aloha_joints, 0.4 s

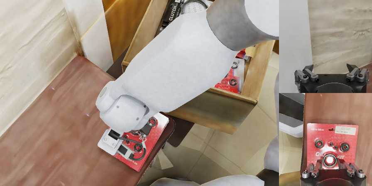R joints -101 -83 66 122 76 -31 -32, 313 -83 36, 5 -10 -99, 91 40 0, 39. L joints 99 -63 -73 -134 -41 34 21, 421 341 152, 94 -23 -27, -24 -97 1, 90. Camera 148 32 857, 28 -22 -94, -61 -79 0
[1.733, -1.095, -1.269, -2.346, -0.711, 0.597, 0.360, 1.00, -1.761, -1.455, 1.153, 2.134, 1.324, -0.533, -0.564, 0.44]

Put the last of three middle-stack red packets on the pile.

[1.733, -1.095, -1.269, -2.346, -0.711, 0.597, 0.360, 1.00, -1.779, -1.444, 1.160, 2.133, 1.314, -0.553, -0.562, 0.28]
